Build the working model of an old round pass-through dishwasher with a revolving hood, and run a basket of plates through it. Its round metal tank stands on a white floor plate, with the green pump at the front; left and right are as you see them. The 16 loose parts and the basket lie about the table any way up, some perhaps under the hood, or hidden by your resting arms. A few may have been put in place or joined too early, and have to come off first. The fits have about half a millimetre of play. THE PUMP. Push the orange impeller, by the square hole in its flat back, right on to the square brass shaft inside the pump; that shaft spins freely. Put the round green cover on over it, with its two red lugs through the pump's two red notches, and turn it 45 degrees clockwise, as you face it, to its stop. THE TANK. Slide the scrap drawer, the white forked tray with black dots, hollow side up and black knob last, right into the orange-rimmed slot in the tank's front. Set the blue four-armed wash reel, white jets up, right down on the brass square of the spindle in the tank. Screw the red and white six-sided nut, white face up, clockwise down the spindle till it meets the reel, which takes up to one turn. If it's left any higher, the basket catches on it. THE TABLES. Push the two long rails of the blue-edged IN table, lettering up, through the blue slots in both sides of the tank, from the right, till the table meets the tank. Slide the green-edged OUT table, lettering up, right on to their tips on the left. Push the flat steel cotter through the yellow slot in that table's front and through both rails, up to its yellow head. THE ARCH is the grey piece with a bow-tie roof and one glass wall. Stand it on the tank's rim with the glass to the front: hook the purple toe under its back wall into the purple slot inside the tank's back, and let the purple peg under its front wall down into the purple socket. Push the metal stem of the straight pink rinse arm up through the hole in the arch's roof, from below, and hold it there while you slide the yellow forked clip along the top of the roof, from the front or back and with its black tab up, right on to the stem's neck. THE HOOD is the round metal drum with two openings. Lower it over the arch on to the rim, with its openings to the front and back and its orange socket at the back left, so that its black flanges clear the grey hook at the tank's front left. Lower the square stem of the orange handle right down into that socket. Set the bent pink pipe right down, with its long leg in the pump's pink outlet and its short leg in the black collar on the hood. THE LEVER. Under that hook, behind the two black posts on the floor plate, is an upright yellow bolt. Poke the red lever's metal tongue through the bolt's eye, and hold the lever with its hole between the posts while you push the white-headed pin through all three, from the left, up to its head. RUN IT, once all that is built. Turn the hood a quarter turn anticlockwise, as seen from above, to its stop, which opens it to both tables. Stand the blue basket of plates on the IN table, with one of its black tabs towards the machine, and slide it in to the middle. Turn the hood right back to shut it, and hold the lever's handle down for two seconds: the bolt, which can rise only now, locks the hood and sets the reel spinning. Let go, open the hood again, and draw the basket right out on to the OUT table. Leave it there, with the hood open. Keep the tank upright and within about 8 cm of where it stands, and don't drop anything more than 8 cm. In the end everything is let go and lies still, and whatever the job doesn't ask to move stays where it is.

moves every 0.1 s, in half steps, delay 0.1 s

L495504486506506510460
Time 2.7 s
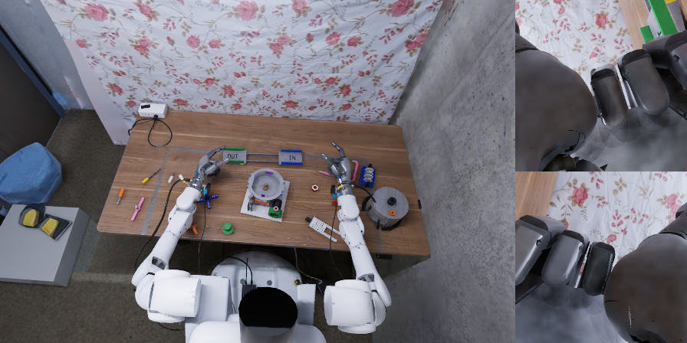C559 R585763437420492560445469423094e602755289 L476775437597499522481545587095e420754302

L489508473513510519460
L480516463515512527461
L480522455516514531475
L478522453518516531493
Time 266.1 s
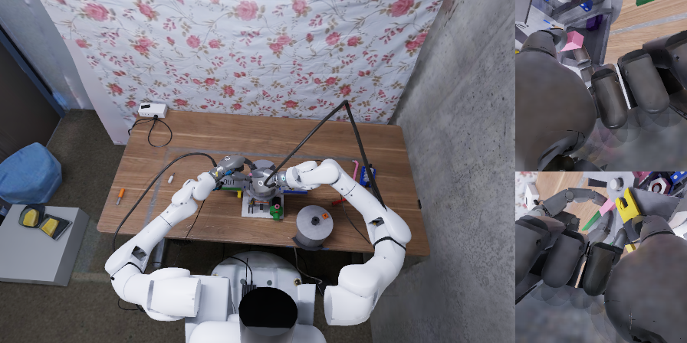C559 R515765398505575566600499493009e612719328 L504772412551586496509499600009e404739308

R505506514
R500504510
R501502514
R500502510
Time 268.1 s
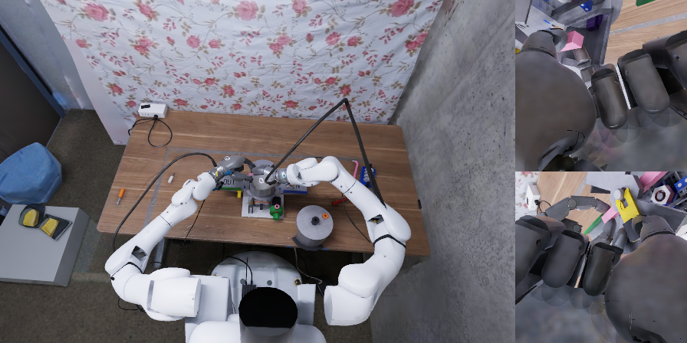C559 R515766401504574567600499495009e611718330 L504772412551586496509499600009e404739308

R503504514
R503502514
R502502510
R502502502
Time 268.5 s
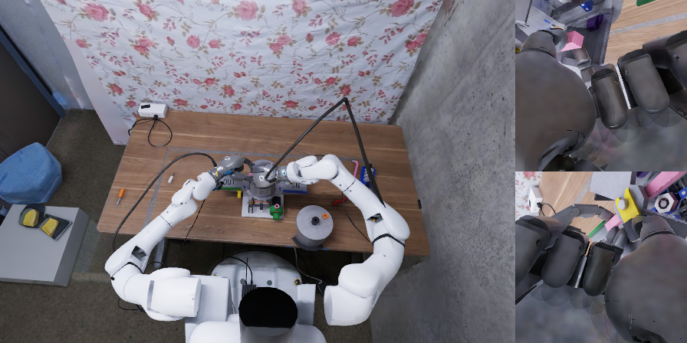C559 R515766404504574567600499494009e610718331 L504772412551586496509499600009e404739308

hold
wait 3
R500502502500500500518 L500500500500500500518
R500502502500500500518 L500500500500500500518
R500502500500500500511 L500500500500500500511
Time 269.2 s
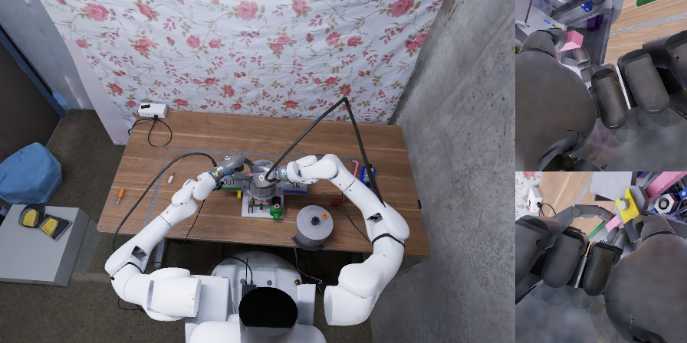C559 R515766404504574567600499495011e610718331 L504772412551586496509499600011e404739308

R498500496
R498500496
R498500496
R498500496
R495484480 L488480501
R496466466 L478460503
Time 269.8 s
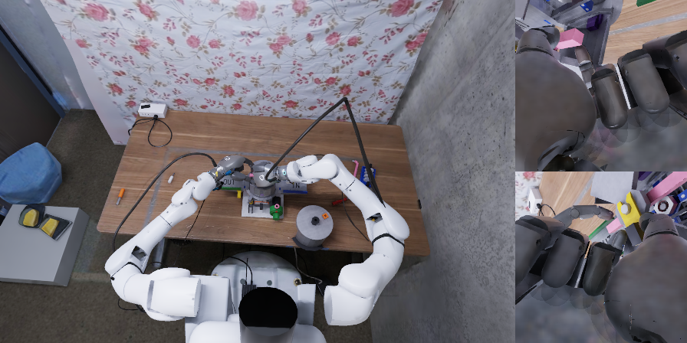C559 R516766404505574567600499494022e611718330 L503772412551586496509499600022e404738308

R519454479498510506500 L480450497512510501500
R544452496495520512500 L489454488520518503500
R561460515493528514500 L499472482524522503522
R561466521491530516500 L505484482524522503522
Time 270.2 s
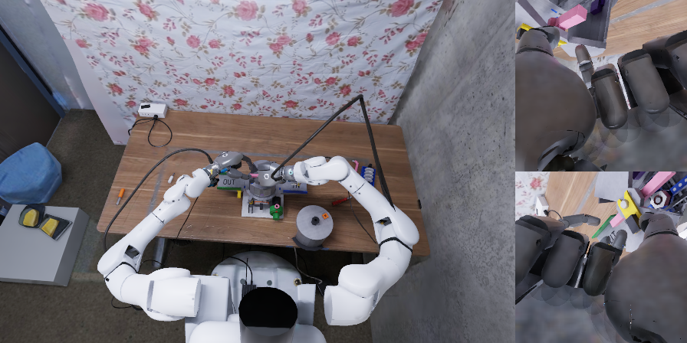C559 R521757401506577564599504485022e616716326 L501763410550587500518490598028e400735307

R543478516495520512500 L503496488514514503510
R543480518495520512500 L505494488516514503500
R551474516491526516500 L509484486524520503500
R547480518494520510500 L508488490516516501500
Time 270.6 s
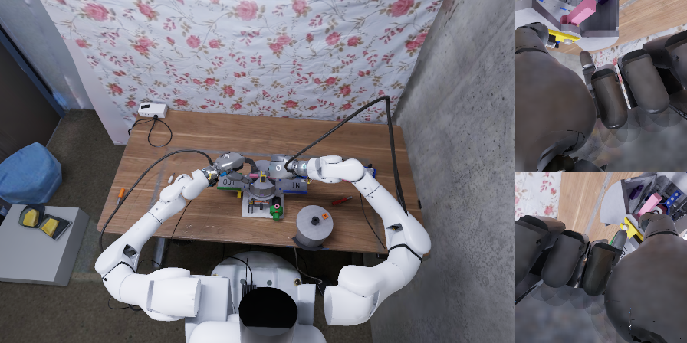C559 R531752404509581558594513468022e622714320 L503762406548588506531477592043e399733307

R545480518494520510500 L506490492516516501500
R551474518491526516500 L509486488522520503500
R549480520494522510500 L510488490516514501500
R547480518494520510500 L510488492516516503500
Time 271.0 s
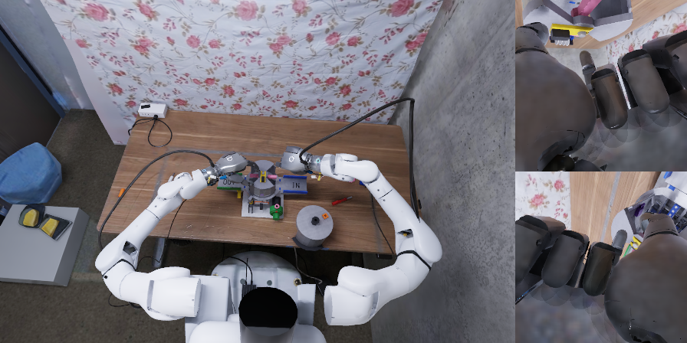C559 R541748408510585552586519452022e627711314 L504760403547587511543466584043e400732309

R553476518491526514500 L513488487522522505500
R547480520494522510500 L512486493518516501500
R545480518494520510500 L514490495516516501500
R553476518491526516500 L518492491522520503500
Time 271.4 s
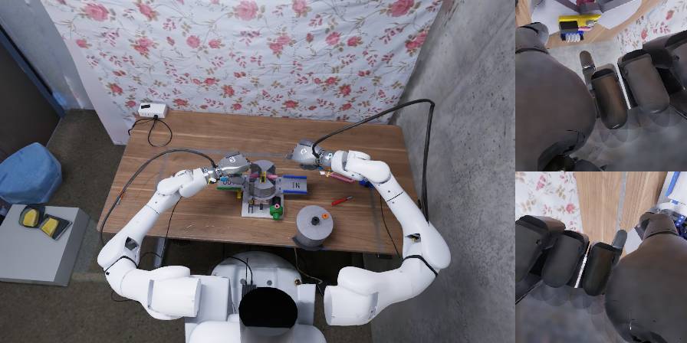C559 R550744411511588546576523439022e630709309 L506759400547587516554458572043e401732312

R549480518494522510500 L514488493516516501500
R541484514496518508500 L516488493516516503500
R539482512493518512500e503508486 L520492493524522505500
R531486511496512508500e498516494 L528490491528528505500
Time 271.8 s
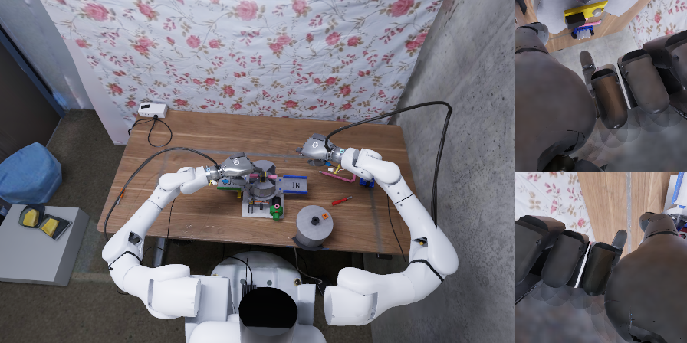C559 R559740414510591540564525427022e632707305 L509759398546586522565450558043e404732317

R510492506 L528490495526526505500
L530490495526526505500
L532492494526526507500
L534490494526526507500
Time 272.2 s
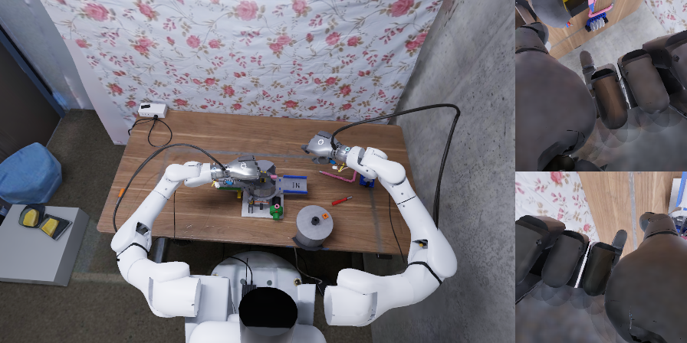C559 R562739415509592539561526425022e631708304 L514759396547583529577445534043e409731325

L534490494526528505500
Re492518504 L532490492526528505500
Re492520504 L532492492526526507500
L534490492526528507500
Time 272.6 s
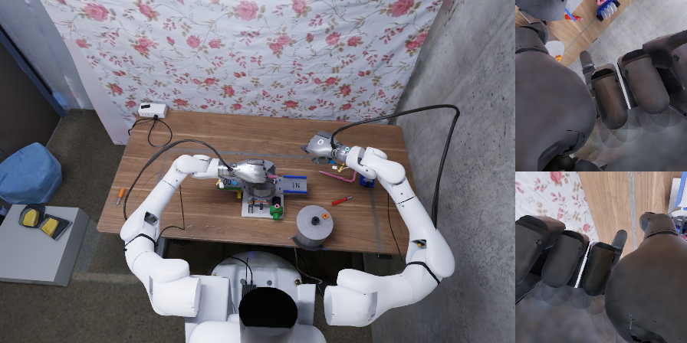C559 R561739415509592539561526425022e631710305 L519760395548580535583445511043e414729332

L534492490526528507500
L534492490526528507500e518464537
L534494490526528507500e516462535
L534494490528528507500
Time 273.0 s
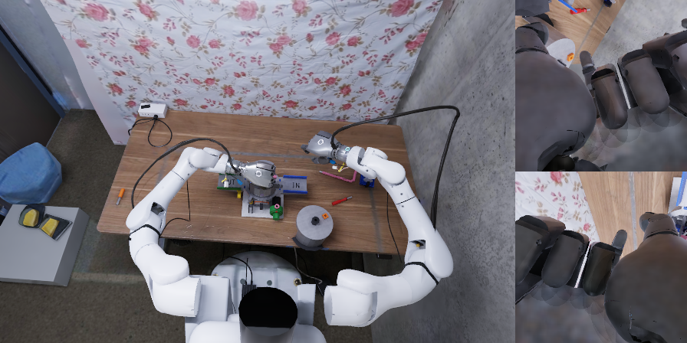C559 R561738415508592539561527425022e631711305 L526760393552575541585451481043e419724340

L535494488528528507500
Re494514504 L535494486526528507500
Re494514504 L535494486526528507500
L535496486526528507500
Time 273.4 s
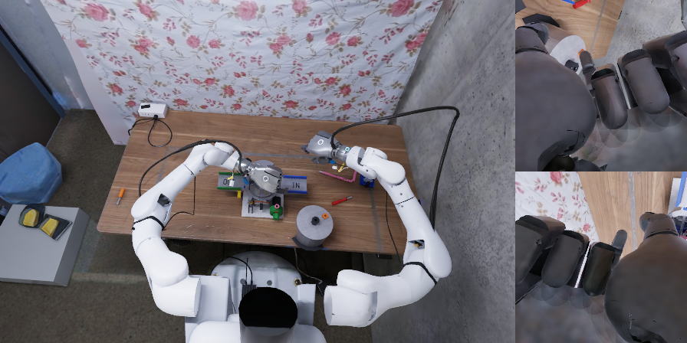C559 R561739415509592539561526425022e630712305 L532760392556570545582462456043e424718346

L537498484526528507500e519454529
L539500480528528507500e514432531
L535506476528530507500
L537518470528530507500
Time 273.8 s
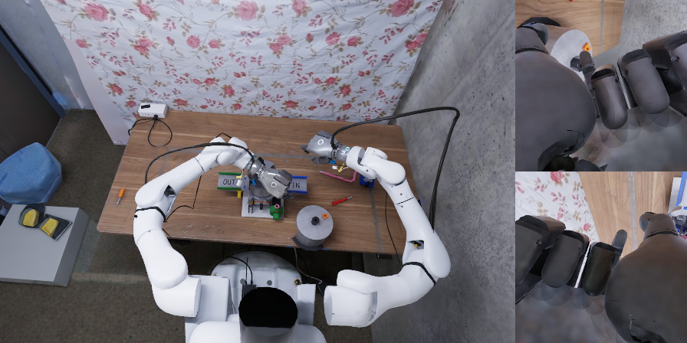C559 R561738415508592539561527425022e630713305 L539760389561564546574474438043e427710350

L540524464528530507500
L546526454522526501500
L542524454516520499500
L536524458512516499500
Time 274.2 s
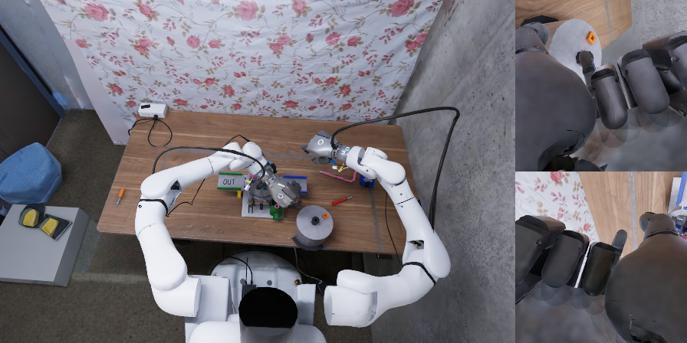C559 R561738415508592539561527425022e630713305 L548765382569556545560491420043e432703354

L530520465510514498500e514488507
Re496510502 L517510479506508498500e506478508
Re496510504 L509510486506506500500
L513508485506506500500
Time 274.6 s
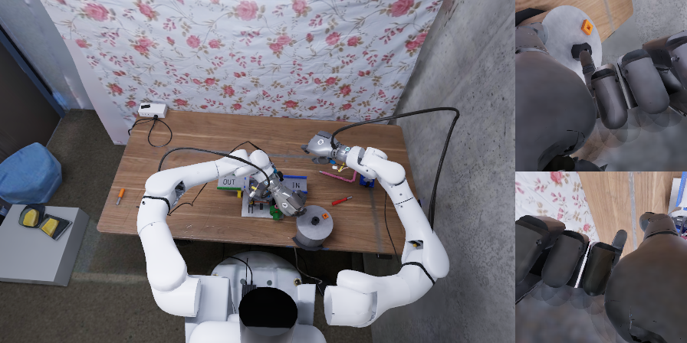C559 R561739415509592539561526425022e629713305 L552769377573552544553495416043e434702355

L515508481504506500500
L513506483504506500500e510484506
L511506485504506498500e508480506
L510506490504506500500
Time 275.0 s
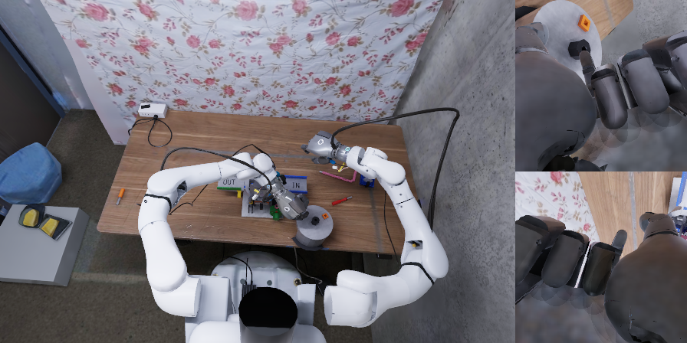C559 R561738415508592539561527425022e629714306 L555770374575551543550498414043e436701356

L510506490
L512504489504504500500
L506502494
L504500494e504484504
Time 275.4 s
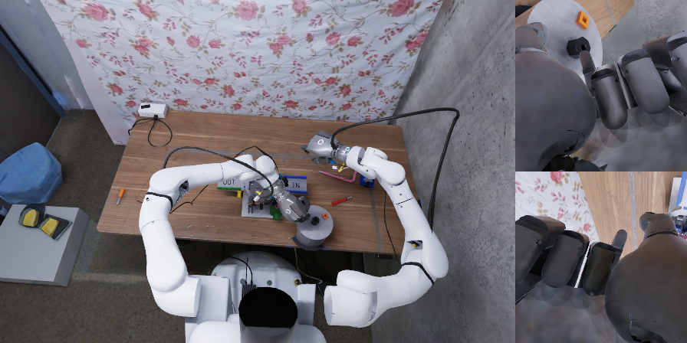C559 R561738415508592539561527425022e629714306 L556772373576550542549500413043e437700356

L502498498e502484504
hold
hold
hold
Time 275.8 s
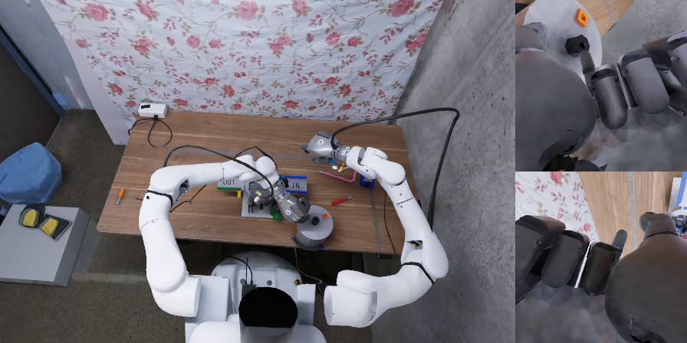C559 R561738415508592539561527425022e629714306 L557772372576550542548500412043e438699357

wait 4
L513514485
L527528471
L534540456
L536542452
L532538466e532512502
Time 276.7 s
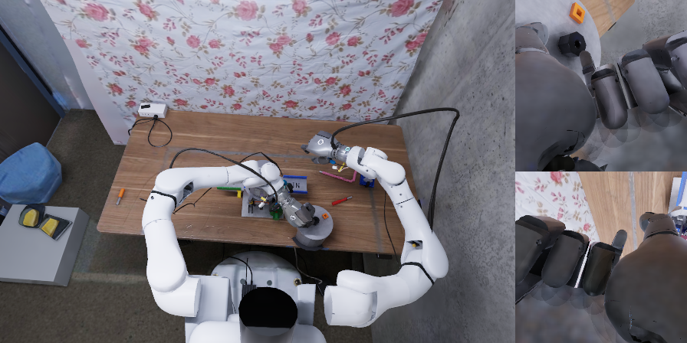C559 R561738415508592539561527425022e629714306 L562776368576549542548501412043e441701357

L531534479e534508502
L524528501
L522520509
L510512506
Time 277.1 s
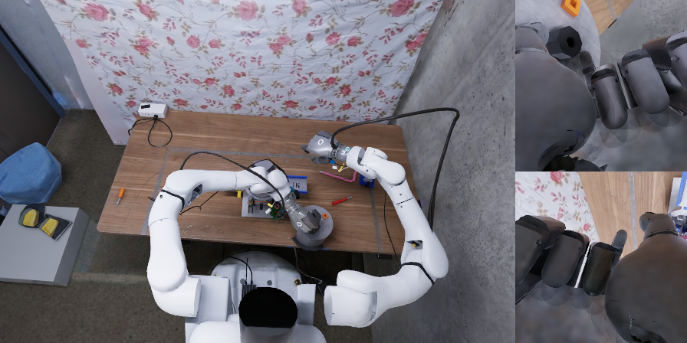C559 R561738415508592539561527425022e629714306 L568782365576549542548500412043e447703357

L502506498
L500504496500500500460
L500504496500500500460
L500504496498502500476
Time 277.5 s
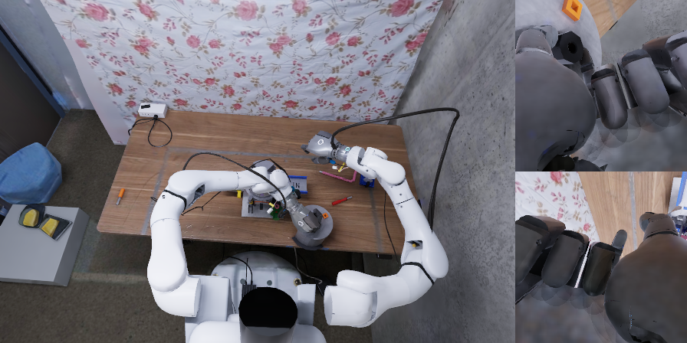C559 R561738415508592539561527425022e629714306 L569783366576549542548500412027e449704357

L498504496498500500476
L500504498500500500476
L500484498
L498464498
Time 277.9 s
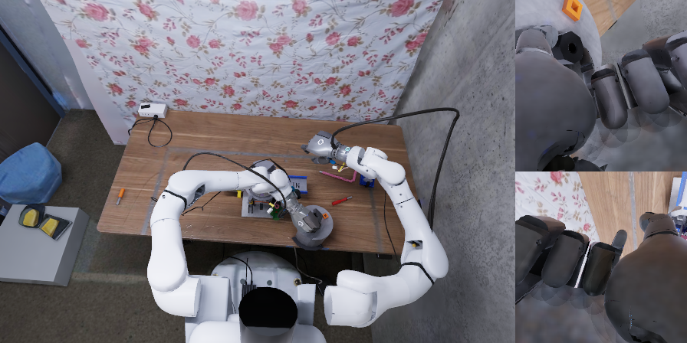C559 R561738415508592539561527425022e629714306 L569783366576550541548500412027e449703357

L500442500
L502434504e492448508
L502456502e498462506
L500484504
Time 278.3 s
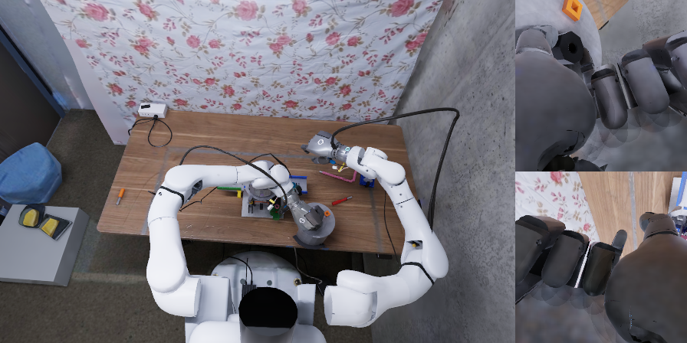C559 R561738415508592539561527425022e629714306 L569773365577550541548499412027e448698358

hold
hold
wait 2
R503500484497494488500
R508500468495488478500
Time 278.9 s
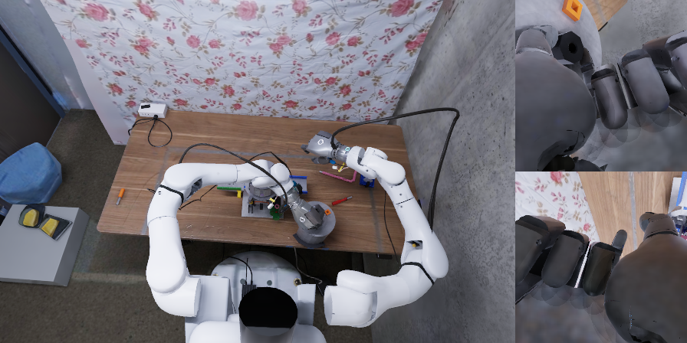C559 R562739414510592539562525425022e629713306 L569772365577549541547500412027e448696359

R510492457497480472500
R514492453497478470500
R514492449494478468500
R514492449494478468500
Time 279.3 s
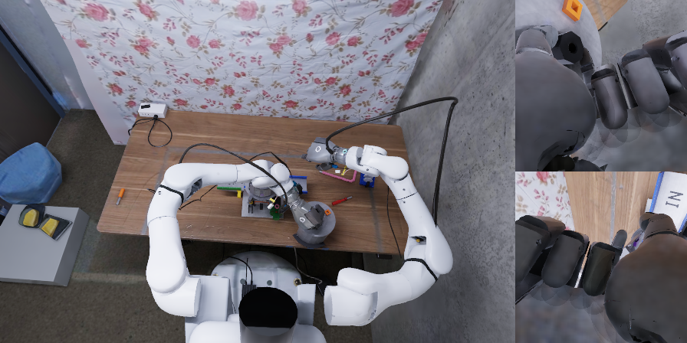C559 R564739405523590537574508434022e630708308 L569772365577549541547500412027e448696359

R514492451496478468500
R514494451494478468500 Le504486502
R514494449494478468500e497474520 Le504484502
R512494451496476466500
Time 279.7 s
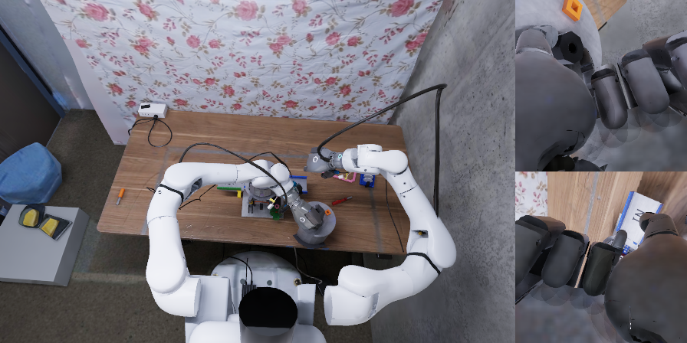C559 R568739394537585537583487446022e630703311 L569772365577549541547500412027e448695359

R510494449494476466500
R510496449494476468500
R512496449494478468500e504450508
R512496447494478468500e504446508
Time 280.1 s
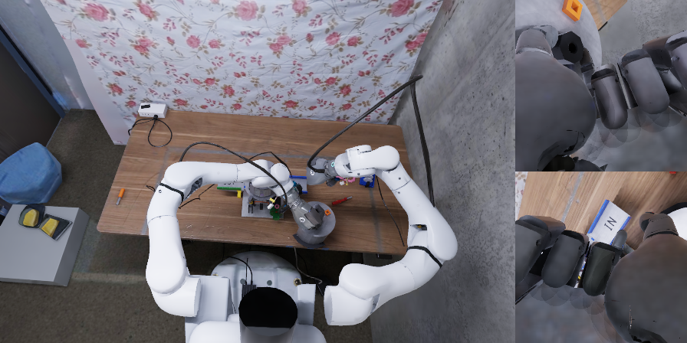C559 R570738385549577541585468459022e629698315 L569772365577549541547500412027e448694359

R516496447494478466500
R514498447494476466500
R516498447494476466500
R517498445492478466500 Le504486502
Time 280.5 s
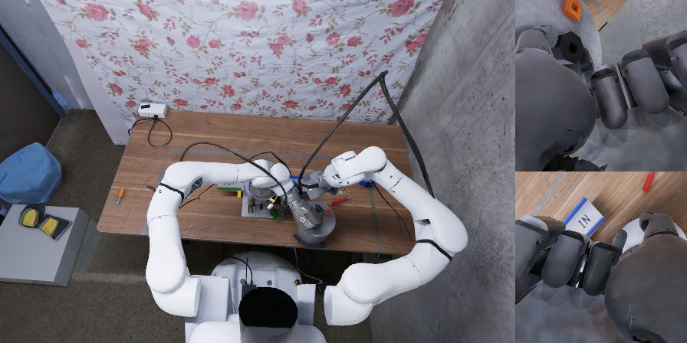C559 R573738373559565547580445476022e629685316 L569772365577549541547500412027e448694359

R517498443492478466500 Le504486502
R515498443494478466500 L498502502
R511504441494476466500 L498500506
R507506444494474468500
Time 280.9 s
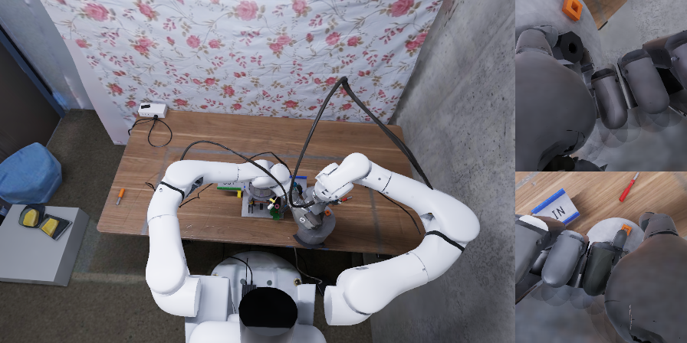C559 R576737363565552555567426490022e627670318 L569772365577550541547500412027e449693359

R493516446497470472500 L500496502
R482524449499468476500 L502494502
R460536458503468488500 L504492502
R469530471500480498500 L510484504
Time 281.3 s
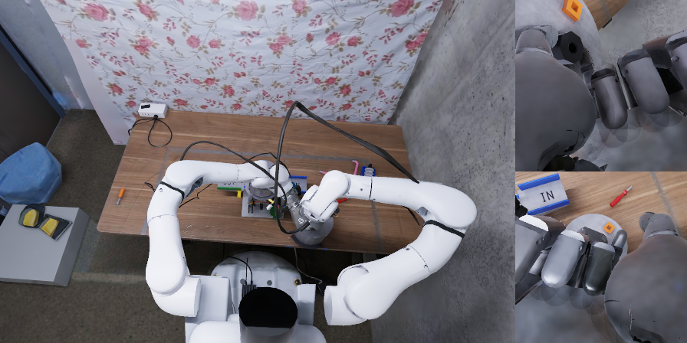C559 R574739356561537570552415500022e621660322 L567775365575551541547501412027e448693359

R483522473492494502500e492490504 L518474503500498494490
R500500500500500500500 L500500500500500500490
R500500500500500500500 L500500500
R508496500 L504496500
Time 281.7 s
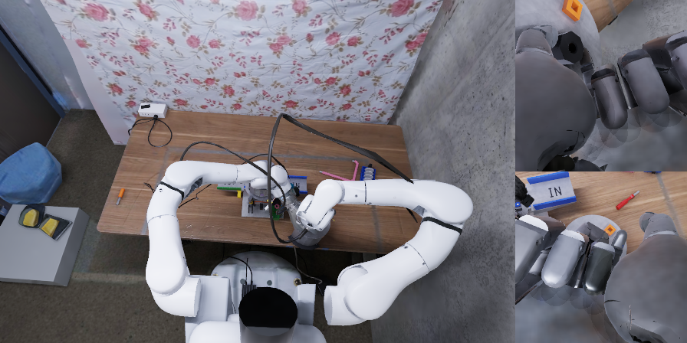C559 R572740356557535574551414501022e619659324 L566777365574553541547502412027e448693359

R508496498
R504498500e506508498
hold
hold
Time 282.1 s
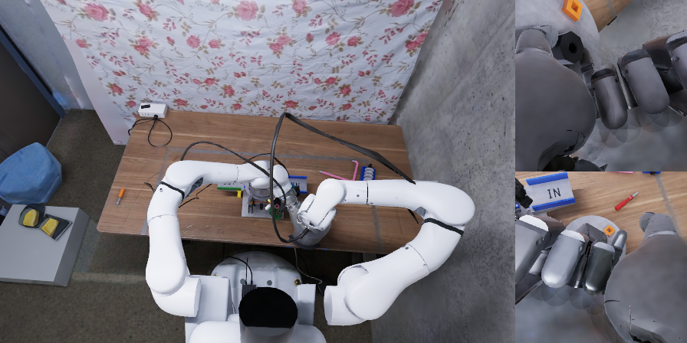C559 R573740356557535574551414502022e620659323 L566776365575553541547502412027e449693359

hold
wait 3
R510482502
R522464503
R527452511
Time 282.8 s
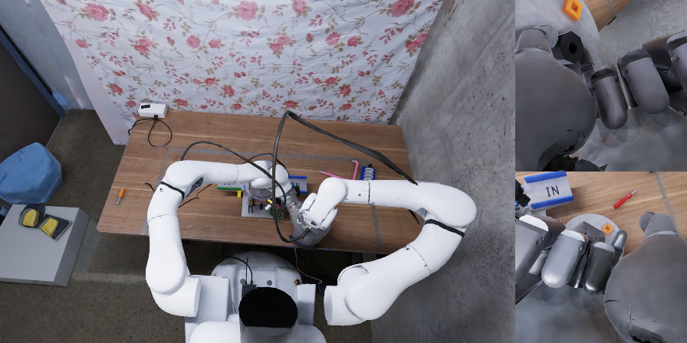C559 R574738355557537573551414503022e621659321 L566776365575553541547502412027e449693359

R527452511e508456458
R527454511e506452456
R531452511
R518472505
